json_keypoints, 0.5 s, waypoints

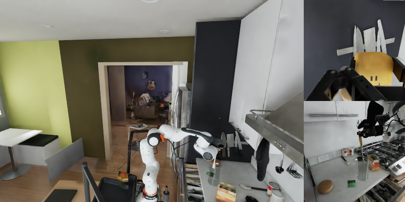R 622 180 412, 56 82 -12, 82 -57 -2, 62. Camera 20 -1106 1117, -2 97 -22, 100 2 0
{"arm": {"points": [554.2, 81.9, 426.4, 587.9, 203.5, 413.3, 655.3, 157.1, 411.7]}}

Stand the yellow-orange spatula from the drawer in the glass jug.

{"arm": {"points": [558.9, 85.0, 322.9, 596.2, 204.1, 313.4, 655.1, 164.5, 313.0]}}
